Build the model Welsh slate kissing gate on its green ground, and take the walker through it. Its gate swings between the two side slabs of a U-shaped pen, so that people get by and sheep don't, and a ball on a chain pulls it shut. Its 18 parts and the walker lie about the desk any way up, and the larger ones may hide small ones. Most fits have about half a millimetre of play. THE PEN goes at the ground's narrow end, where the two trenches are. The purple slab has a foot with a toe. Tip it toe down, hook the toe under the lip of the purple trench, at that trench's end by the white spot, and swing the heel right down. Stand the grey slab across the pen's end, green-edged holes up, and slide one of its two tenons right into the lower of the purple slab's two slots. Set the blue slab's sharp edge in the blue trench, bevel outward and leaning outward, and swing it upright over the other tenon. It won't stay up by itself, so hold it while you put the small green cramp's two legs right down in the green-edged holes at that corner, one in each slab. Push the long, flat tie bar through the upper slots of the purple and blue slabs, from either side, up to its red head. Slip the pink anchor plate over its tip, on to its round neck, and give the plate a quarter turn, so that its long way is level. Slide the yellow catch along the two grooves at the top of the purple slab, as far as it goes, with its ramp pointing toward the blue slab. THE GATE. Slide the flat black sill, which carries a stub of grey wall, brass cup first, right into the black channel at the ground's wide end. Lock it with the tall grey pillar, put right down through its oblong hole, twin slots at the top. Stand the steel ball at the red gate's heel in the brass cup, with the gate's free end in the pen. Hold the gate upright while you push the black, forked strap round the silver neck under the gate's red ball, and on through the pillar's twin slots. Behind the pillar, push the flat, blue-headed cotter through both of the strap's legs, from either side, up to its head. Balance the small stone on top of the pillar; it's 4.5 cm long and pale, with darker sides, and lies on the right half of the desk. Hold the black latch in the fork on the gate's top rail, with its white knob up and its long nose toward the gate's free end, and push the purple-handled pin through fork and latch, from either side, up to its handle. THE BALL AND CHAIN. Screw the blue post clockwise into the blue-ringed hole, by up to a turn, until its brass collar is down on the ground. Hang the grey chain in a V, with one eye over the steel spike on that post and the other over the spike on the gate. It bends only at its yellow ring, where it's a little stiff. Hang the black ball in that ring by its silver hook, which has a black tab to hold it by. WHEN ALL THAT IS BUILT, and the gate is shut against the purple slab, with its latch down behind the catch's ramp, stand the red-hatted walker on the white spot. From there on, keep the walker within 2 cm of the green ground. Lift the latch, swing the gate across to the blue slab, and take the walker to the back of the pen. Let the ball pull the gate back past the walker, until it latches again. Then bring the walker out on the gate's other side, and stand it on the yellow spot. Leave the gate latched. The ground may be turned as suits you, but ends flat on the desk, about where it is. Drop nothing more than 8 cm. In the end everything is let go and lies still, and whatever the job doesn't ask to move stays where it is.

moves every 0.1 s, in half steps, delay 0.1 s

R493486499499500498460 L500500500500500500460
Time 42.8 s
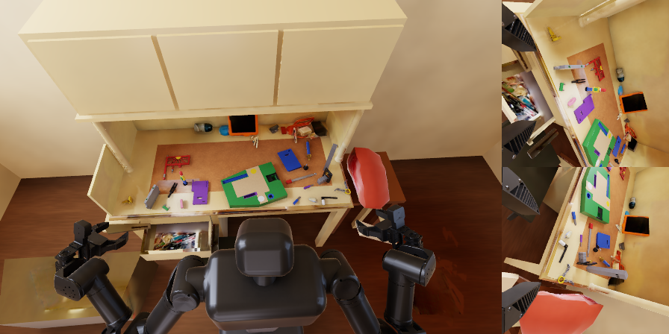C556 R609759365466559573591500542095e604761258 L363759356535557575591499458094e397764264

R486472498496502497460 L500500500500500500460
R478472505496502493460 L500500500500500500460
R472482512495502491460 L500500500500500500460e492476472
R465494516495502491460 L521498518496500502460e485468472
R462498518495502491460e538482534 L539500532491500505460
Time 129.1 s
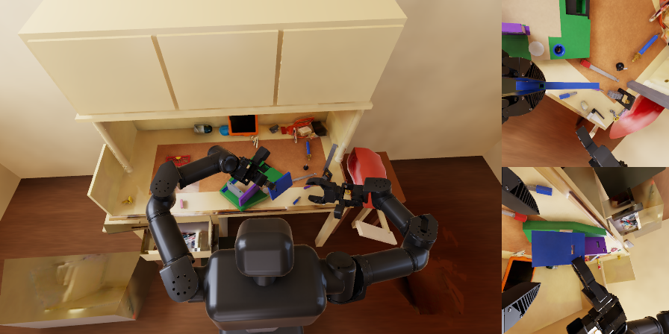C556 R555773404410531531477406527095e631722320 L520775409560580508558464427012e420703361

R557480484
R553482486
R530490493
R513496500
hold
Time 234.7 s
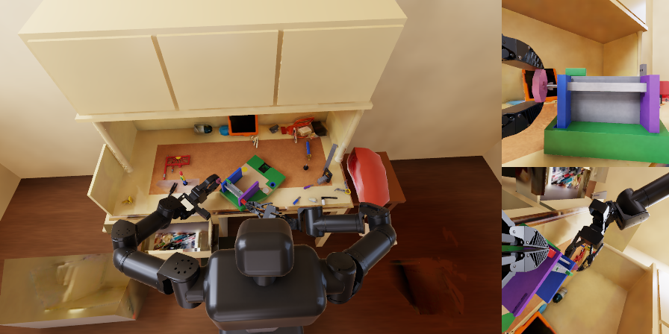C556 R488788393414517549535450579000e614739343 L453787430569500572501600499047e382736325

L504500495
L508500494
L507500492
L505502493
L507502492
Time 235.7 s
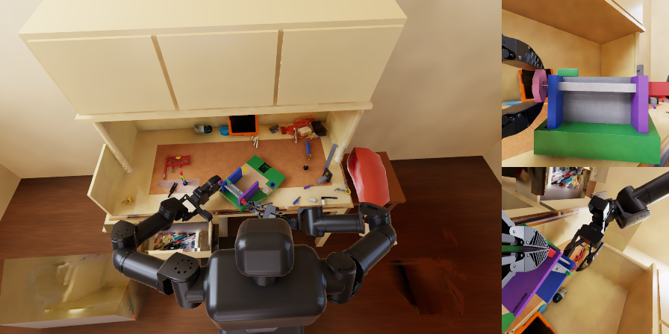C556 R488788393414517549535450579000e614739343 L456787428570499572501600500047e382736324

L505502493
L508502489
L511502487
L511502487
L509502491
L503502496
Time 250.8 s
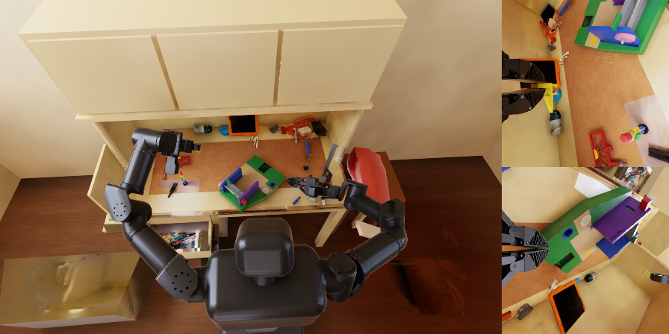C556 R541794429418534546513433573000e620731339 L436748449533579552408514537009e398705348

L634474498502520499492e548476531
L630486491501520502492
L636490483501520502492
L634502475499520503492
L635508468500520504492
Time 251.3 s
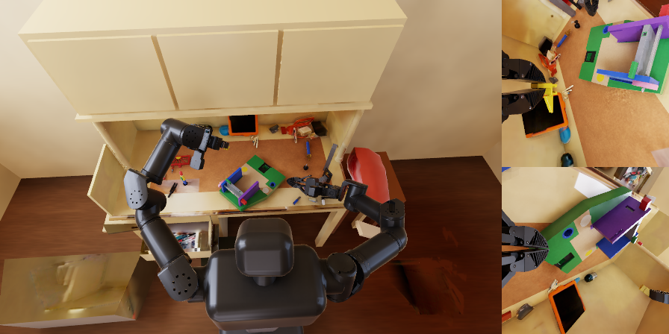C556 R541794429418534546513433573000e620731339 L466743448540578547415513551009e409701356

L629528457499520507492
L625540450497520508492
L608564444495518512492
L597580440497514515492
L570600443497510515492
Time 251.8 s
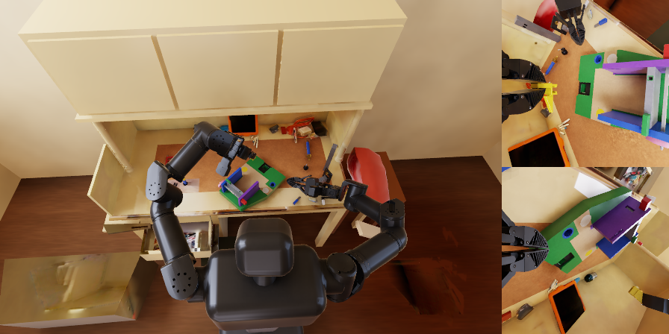C556 R541794429418534546513433573000e620731339 L497750437542582539424508564009e422703362

L554608444497510515492e521542509
L525598458498506513492e505540504
L513582464497504508492
L497560477
L492548484
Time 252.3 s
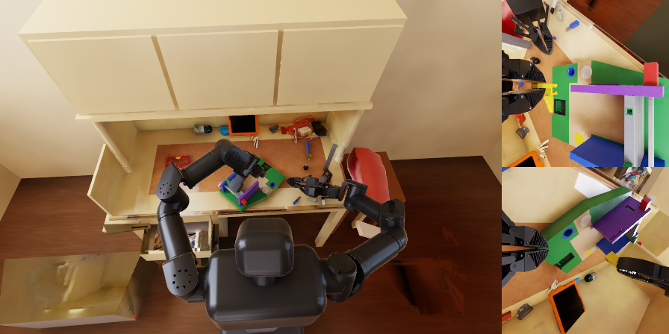C556 R541794429418534546513433573000e620731339 L508773425535587536427501569009e426713364

L494526492
L498512496
hold
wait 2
L496502497
L492502493503500501492
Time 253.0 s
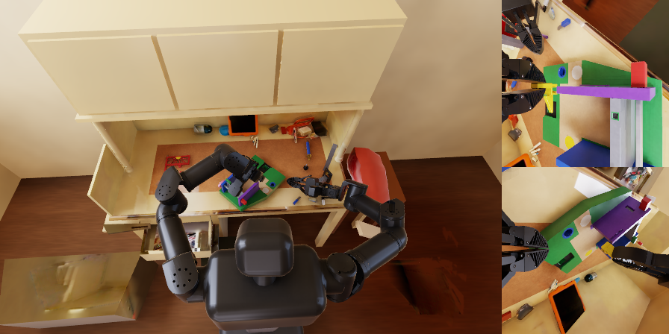C556 R541794429418534546513433573000e620731339 L507778424534587535427501569009e424716364

L495504494
L502502495
hold
hold
L500500496
L501500493498500501492
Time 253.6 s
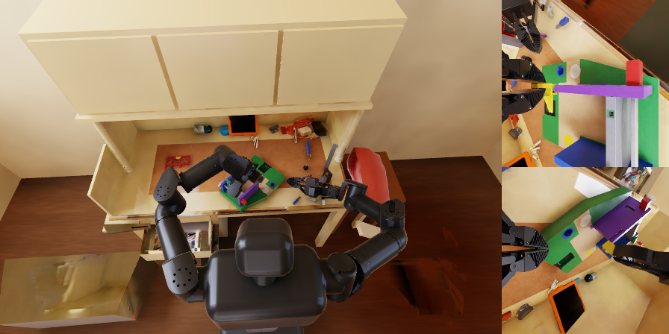C556 R541794429418534546513433573000e620731339 L506778423534587536427499569009e423717363

L500500496
hold
hold
hold
hold
L500500500
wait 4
L497502499
L495502496
L493500495
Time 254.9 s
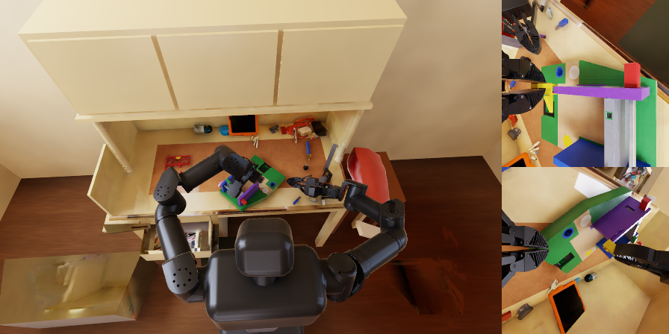C556 R541794429418534546513433573000e620731339 L506778423534587536427500569009e423717363

L493500495
L496500497
hold
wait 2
L493502490
L484500483
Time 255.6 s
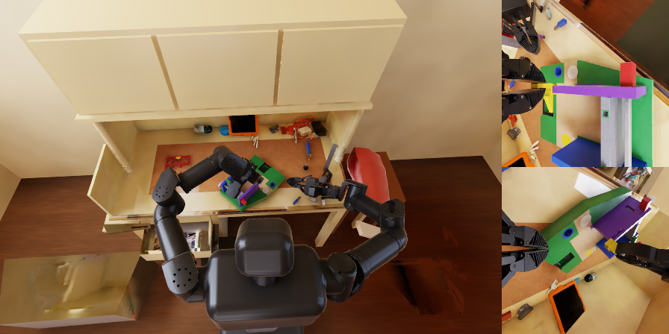C556 R541794429418534546513433573000e620731339 L505778422533587536427500569009e422717363

L482500482
L484500482
L484500482
L484500482
L484500482
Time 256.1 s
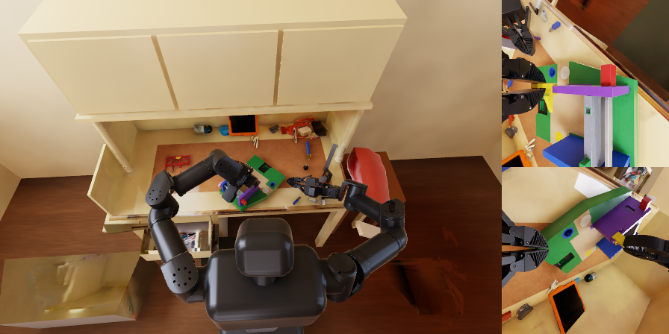C556 R541794429418534546513433573000e620731339 L500778417533587536427500569009e416718360

L484500482
L490500489
L497500495
L498502496
L498504496
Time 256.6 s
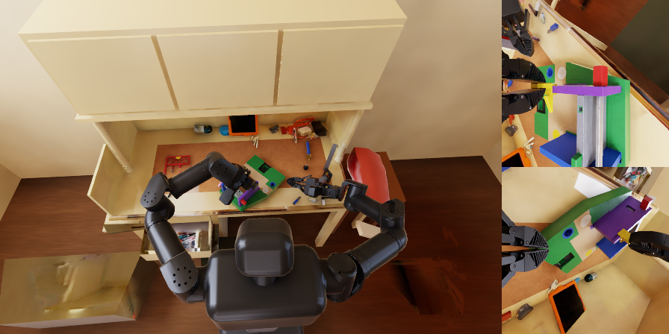C556 R541794429418534546513433573000e620731339 L498778415534587536427500569009e412718359

L498504496
L498504496
L498504496
L498502496
L499502498
L499502498
L498504496
L499502498
hold
L500504500
L501506502
L501506502
L500506500
L500504500
L500504500
L500504500
L500504500
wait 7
L500502500498500501514
L500502500498500501514
L500500500500500500512
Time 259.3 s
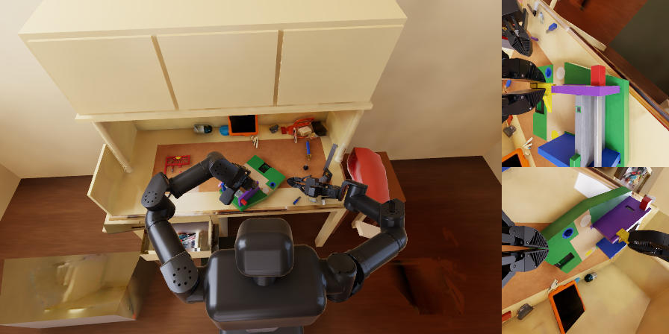C556 R541794429418534546513433573000e620731339 L498779414533588535427500569013e413719359

L505492506504500498505
L505492504
L502494504
L502496504
hold
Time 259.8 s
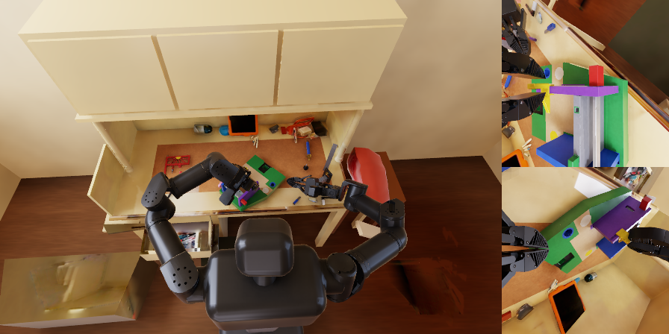C556 R541794429418534546513433573000e620731339 L498779414533587535428500569021e412718359

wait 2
L496482497
L492466493
L488456490
L487456489
L488460490
L489464492
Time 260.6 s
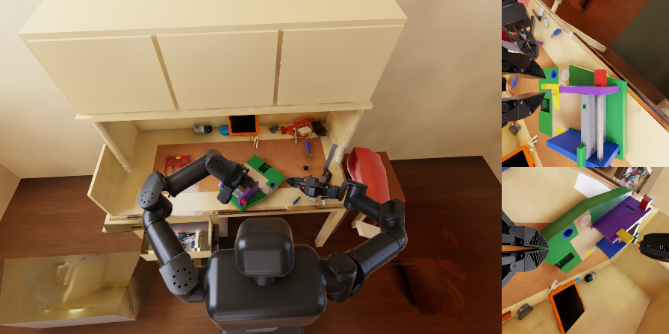C556 R541794429418534546513433573000e620731339 L497772412534587535427500569021e411715358

L494480497
L497492499
hold
hold
R504490495501498497540
R508480489499496494540
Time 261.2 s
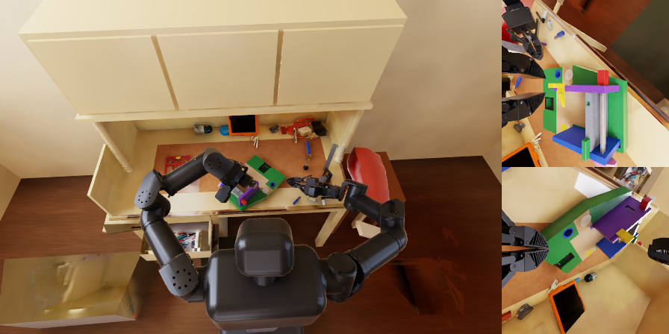C556 R541794428418534545513434574003e620730338 L496767412534587536428500569021e410712358

R508480489498494488540
R505486488498490483524
R504498487499486476512
R507506487497484472505
R511510490496484466500
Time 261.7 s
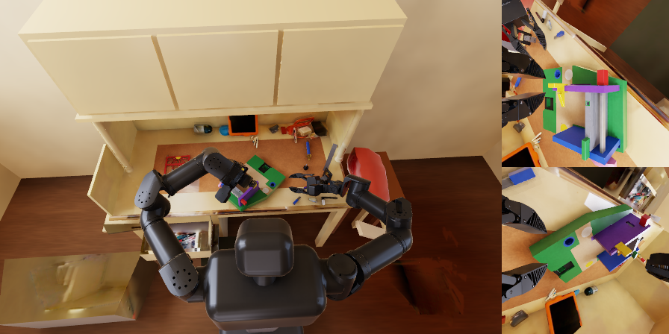C556 R543793425420548537495435576047e623725337 L496767412533587536428499569021e410712358

R520516494496484462500
R536518499495482451500
R551522507494482440500
R554506517494488445500
R556498520495492451500
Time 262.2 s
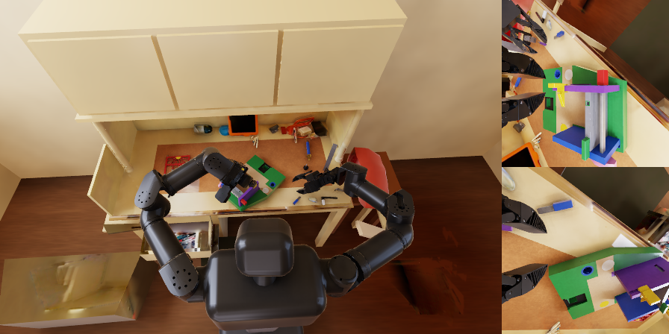C556 R552799424445580522458451576048e621719340 L496767412533587536428499569021e410712358

R567492524495498451500
R574486529496502448500
R583468533496508445500
R591456536495512444500
R585450533496516448500
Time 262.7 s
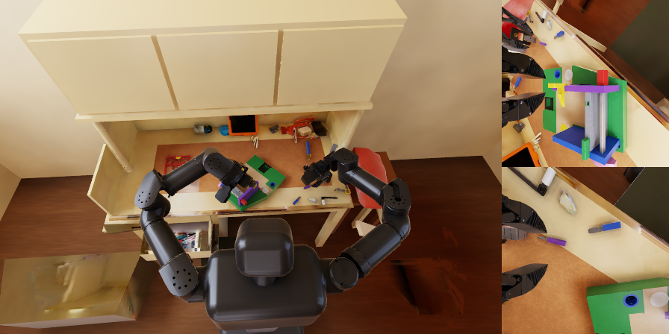C556 R572796430489598516442481579048e617712347 L496767412533587536428499569021e410712358

R576454528497520454500
R555482519499516469500
R539508514501512479500
R522516504499508489500
R506508499
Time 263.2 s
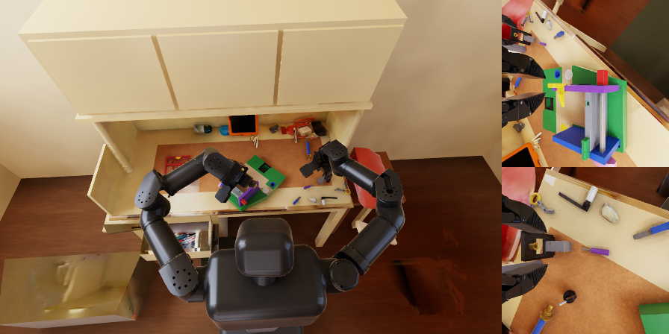C556 R587791435521597513450499587048e611708352 L496767412533587536428499569021e410712358

hold
hold
hold
R509526500
R513550500
R512556498
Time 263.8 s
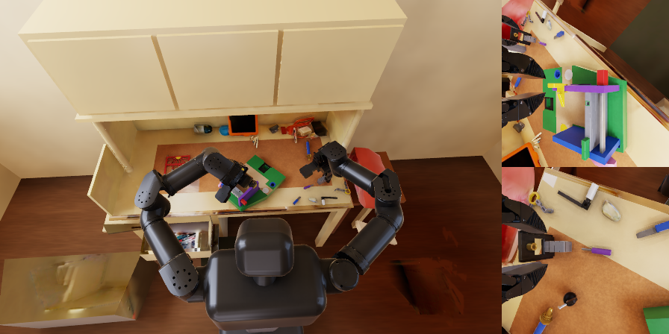C556 R588794435522597513451499587048e611709353 L496767412533587536428499569021e410712358

R507546501
R506538503
R507538501
R504522500
R502508499
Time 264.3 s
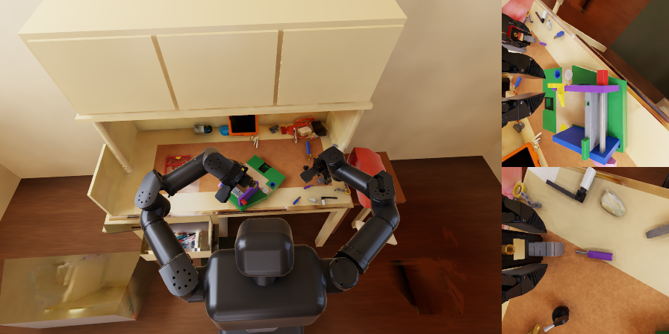C556 R590804435522597513451500587048e609713354 L496767412533587536428499569021e410712358

hold
hold
R499500503500500500460
R499500503499500498460
R498500501500500500461
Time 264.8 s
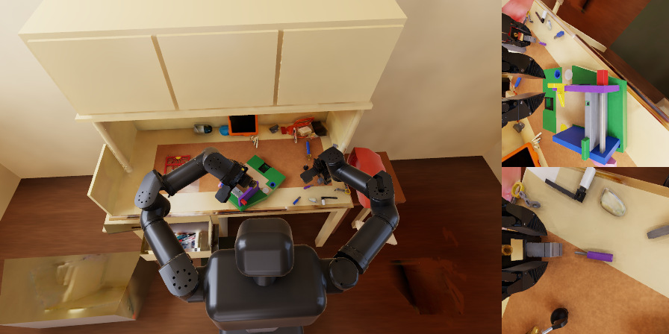C556 R590805436522597513451500587031e609713354 L495767412533587536428499569021e410712358

R499500498500500500479
R502500499500500500480
R502500499500500500480
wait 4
R500484500
R500466500
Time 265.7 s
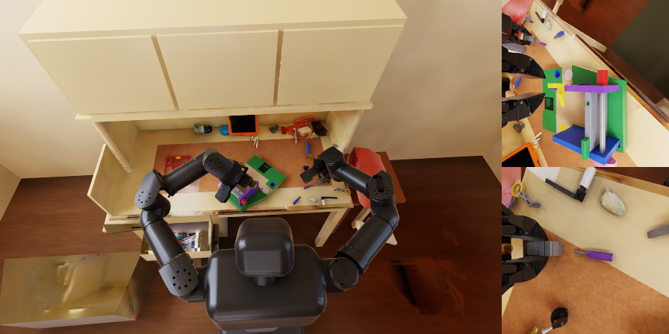C556 R590805435522597512451500587022e609713354 L495767412533587536428499569021e410712358

R499452503
R496448505
R496452505
R496456505
R497474504
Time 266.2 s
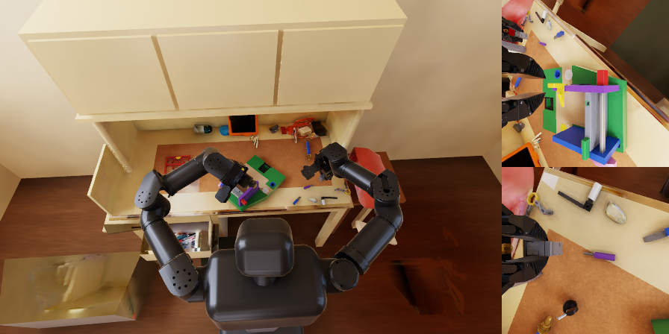C556 R590795435523597512451501587022e611709353 L495767412533587536428499569021e410712358

R497488504
R497496504
R497496504
R499496503
R497496504
R497496504
R499496503
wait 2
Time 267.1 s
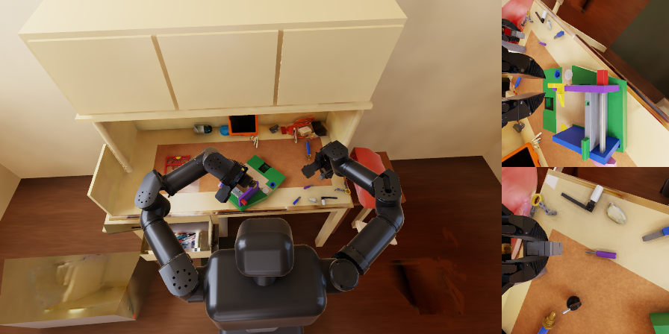C556 R590793435522597513451500587022e611708352 L495767412533587536428499569021e410712358

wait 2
R488490499509514509490
R476478497517526520490
R470480495521530527490
R473488496522530525490
R474496493519528524490
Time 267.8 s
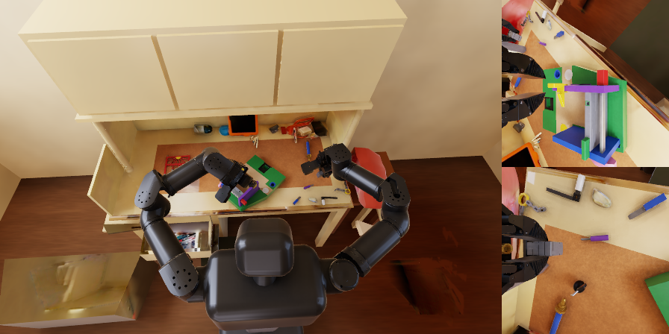C556 R587789436513597520466485593022e615708348 L495767411533587536428499569021e410712358

R471500492519528524490
R470500495524534528490
R464500492527538534490
R466500491527538534490
R467500493525536530490
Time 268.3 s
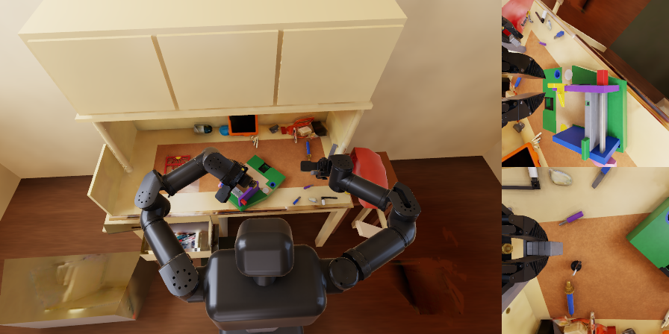C556 R579788435497591541506459591022e621713341 L495767411533587536428499569021e410712358

R467502493525536530490
R467502493525536530490
R471502492525536530490
R472502494524534528490
R475504495525536530490
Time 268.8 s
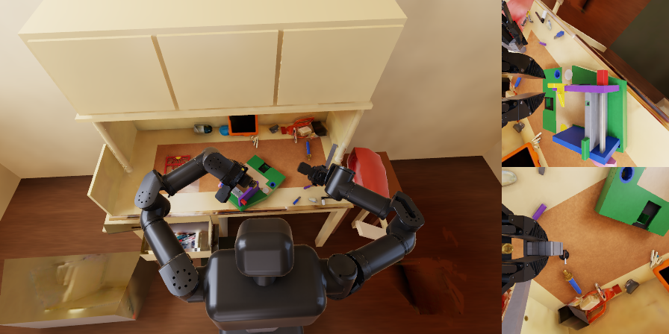C556 R570787435491576564547447570022e624721336 L495767411533587536428499569021e410712358

R470504495526538532490
R471508492524540533490
R469510493524540533490
R469512492524538533490
R469514489526536532490
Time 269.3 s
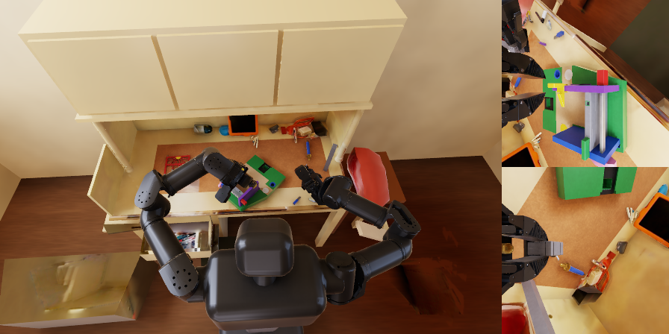C556 R563787435498556583581453534022e624731333 L495767411533587536428499569021e410712358

R469516489523534531490
R469518489520532530490
R473516492520532526490
R476518492519532524490
R476518492517528525490
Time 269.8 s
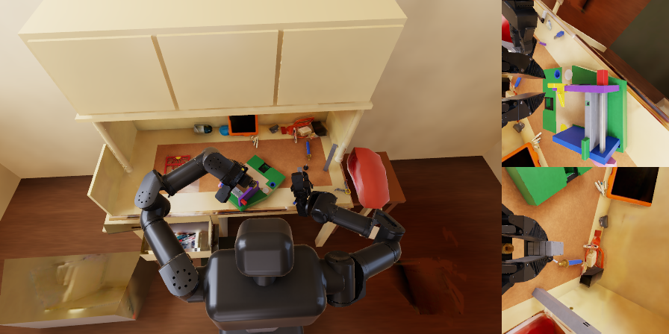C556 R557788434514538592596473497022e617746332 L495767411533587536428499569021e410712358

R477520491517526523490
R477524491517530525490
R473532492521534527490
R481542494512522519490
R493548495502508508490
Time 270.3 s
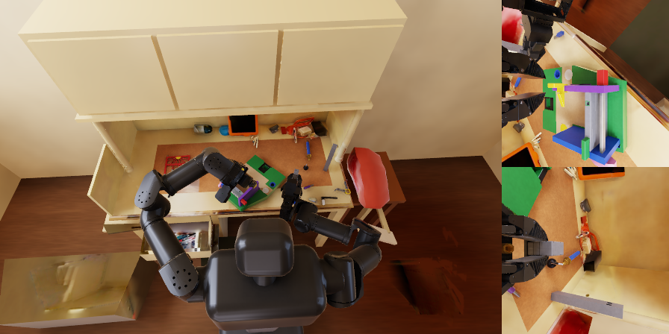C556 R550792433530526592595498469022e604761333 L495767411533587536428499569021e410712358

R504542498
R500542496
R500542496
R500540496e483524480
R498526496e488520481
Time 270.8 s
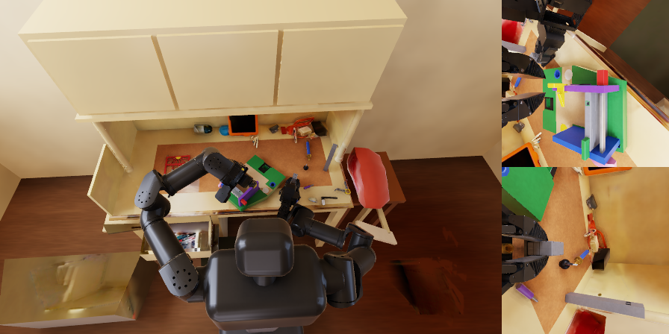C556 R550801434532526591594500467022e600766331 L495767411533587536428499569021e410712358

R503514496
hold
hold
hold
R499500498500500500520
R499500498500500500520
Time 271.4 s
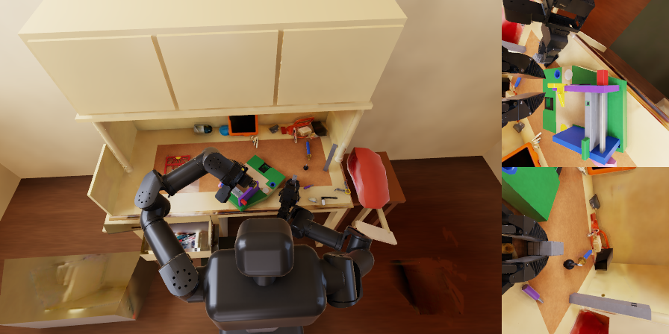C556 R550803433532526591594500467022e598769329 L495767411533587536428499569021e410712358

R499500498500500500518
R499502498500500500508
hold
hold
hold
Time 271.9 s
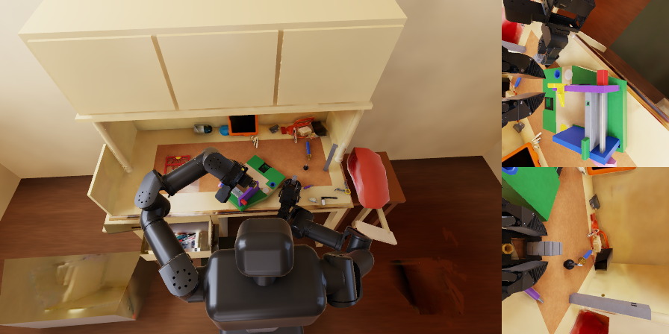C556 R550803433532526591594500467040e598769329 L495767411533587536428499569021e410712358

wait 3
R495488487
R490476472
R486470464
R487470462
R487472466e507508478
R486474469e502512474
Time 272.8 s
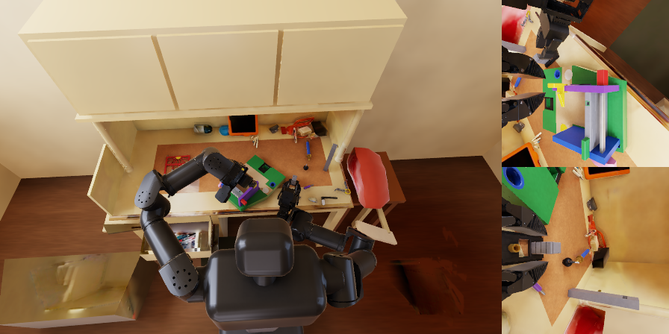C556 R548798427533526591594500466040e600768328 L495767411533587536428499569021e410712358

R495486482
R497494495
hold
hold
R490478503501490497517
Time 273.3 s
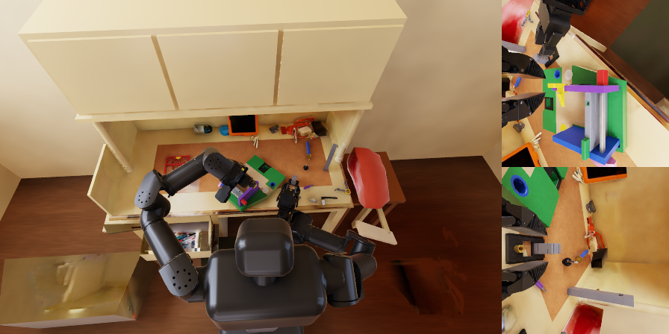C556 R547795423532526591594500467040e601769325 L495767411533587536428499569021e410712358

R480458506504480495517
R470448520508466494513
R461456529508456494505
R465462536506448490500e550452501
R465468536505444488500e552444500
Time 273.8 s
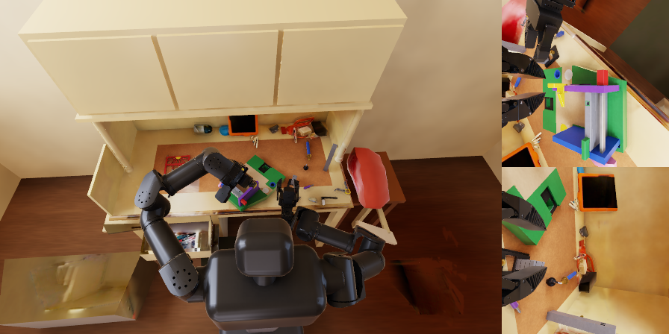C556 R540787426511522597599498489056e608763326 L495767411533587536428499569021e410712358

R479476533503446489500
R486484530501446488500
R500494522498454488500
R509496518496460488500
R514502510494464489500
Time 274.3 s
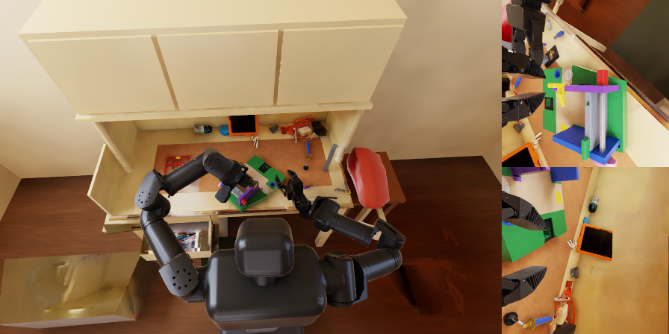C556 R532783433461523589590488542056e620748326 L495767411533587536428499569021e410712358

R521502509495468491500
R526504507494468492500
R535504507493470490500
R547504505490468489500
R555506501488464490500
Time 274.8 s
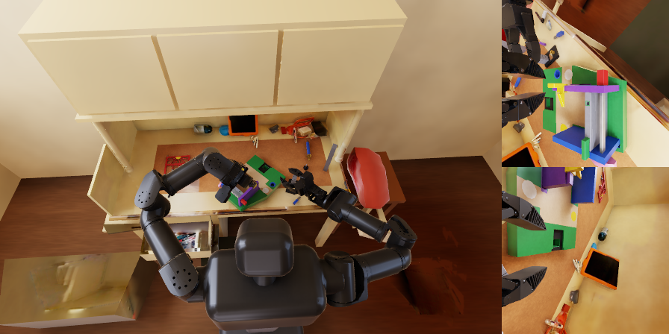C556 R537785433437533570571487569056e625739325 L495767411533587536428499569021e410712358

R572508501486464491500
R581508496484464490500
R587508498484468490500
R582508498485472492500
R560518503487480496500
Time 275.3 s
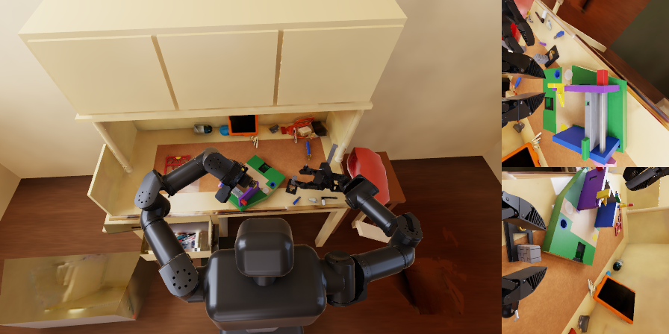C556 R553788429421546540542495591056e626734326 L495767411533587536428499569021e410712358

R543528505490484498500
R520520503495492498500
R512506505
R502496504
hold
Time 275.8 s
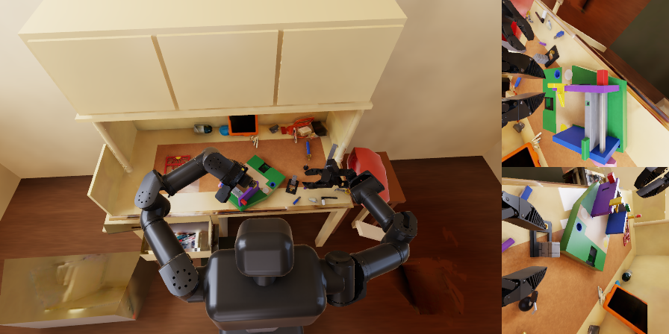C556 R560792430418550529533500594056e623736330 L495767411533587536428499569021e410712358

hold
R486518507
R471538513501500502500
R465540511
R475536508
R480528508
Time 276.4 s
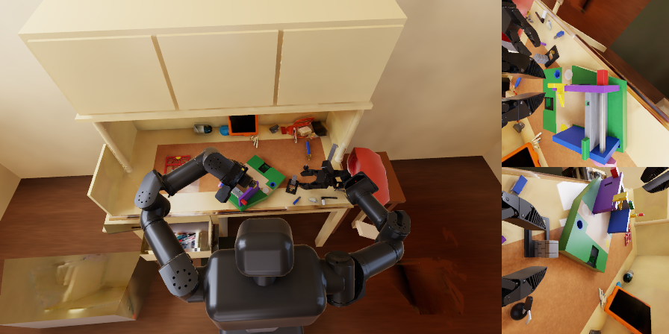C556 R555798432418549529533499594056e620740333 L495767411533587536428499569021e410712358

R479528507
R488518504
R496508500
hold
hold
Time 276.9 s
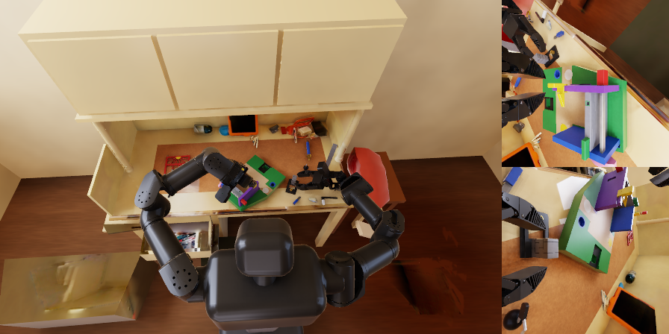C556 R552802433418549529533499594056e617743335 L495767411533587536428499569021e410712358

hold
R502502499500500500460
R500502500500500500460
R500502500500500500460
R500500500500500500470
R500500500500500500470
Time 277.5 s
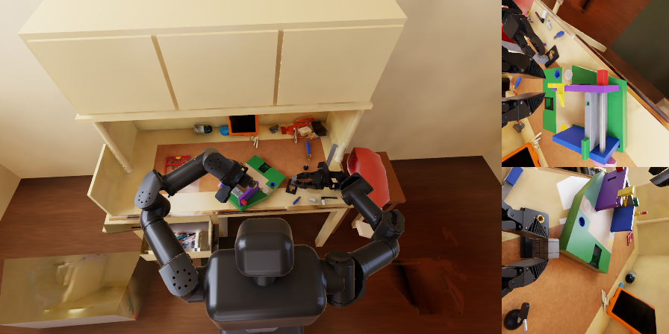C556 R552802433418549529533499594032e617743335 L495767411533587536428499569021e410712358

R500500500500500500470
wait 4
R500484500
R500466500
R501452502
R500444504
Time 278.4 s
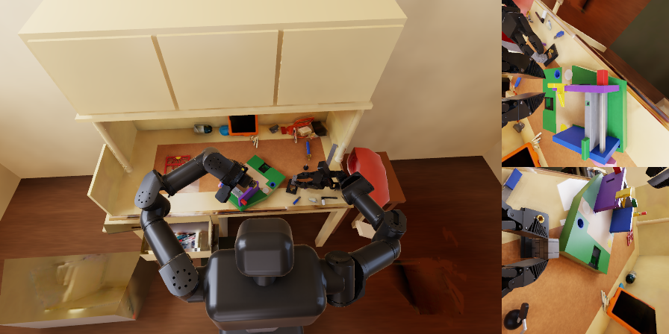C556 R552799432418550529533500594032e619741335 L495767411533587536428499569021e410712358

R499448503
R497452504
R497468504
R499482503
R501492502
